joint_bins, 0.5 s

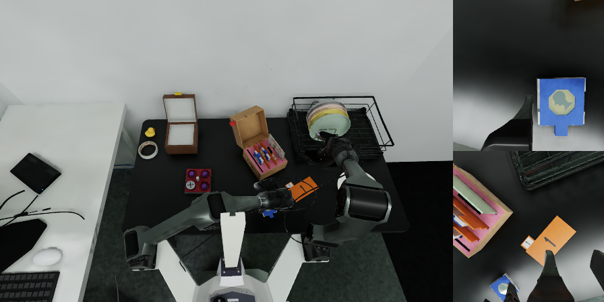R joints -12 83 -46 3 41 8, 285 -355 196, 27 -2 -96, -38 -92 -9, 39. L joints -75 150 -119 17 66 -100, 182 -171 47, 24 7 -97, 26 -97 -1, 77. Camera -167 10 1078, 51 -2 -86, -5 -100 -1

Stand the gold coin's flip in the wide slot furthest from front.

128 128 128 128 128 128 98 131 136 127 129 121 122 199
